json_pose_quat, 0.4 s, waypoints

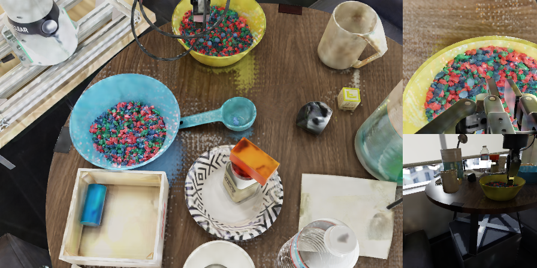R 415 147 63, -1 0 -100, -68 73 0, 15. Camera 742 -225 567, -29 34 -89, 76 65 0
{"arm": {"position": [0.415, 0.147, 0.063], "rotation": [0.003, 0.364, -0.931, 0.001], "gripper": 0.015}}

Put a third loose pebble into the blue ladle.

{"arm": {"position": [0.410, 0.142, 0.044], "rotation": [0.000, 0.375, -0.927, 0.000]}}
